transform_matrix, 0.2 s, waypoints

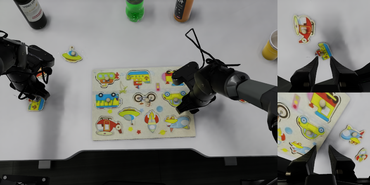R 253 -163 28, 1 0 -100, 54 -84 0, 33. L 278 308 49, -12 8 -99, -54 -84 0, 33. Camera 5 1 853, 32 0 -95, 0 -100 0
right matrix: 0.843 0.538 0.008 0.253 0.538 -0.843 0.001 -0.163 0.007 0.003 -1.000 0.028; gripper: 0.033
left matrix: 0.833 -0.540 -0.119 0.278 -0.534 -0.842 0.079 0.308 -0.143 -0.002 -0.990 0.049; gripper: 0.033

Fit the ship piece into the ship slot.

right matrix: 0.849 0.528 0.022 0.255 0.528 -0.849 0.012 -0.162 0.025 0.001 -1.000 0.026; gripper: 0.034
left matrix: 0.827 -0.547 -0.129 0.277 -0.539 -0.837 0.090 0.317 -0.157 -0.004 -0.988 0.019; gripper: 0.034
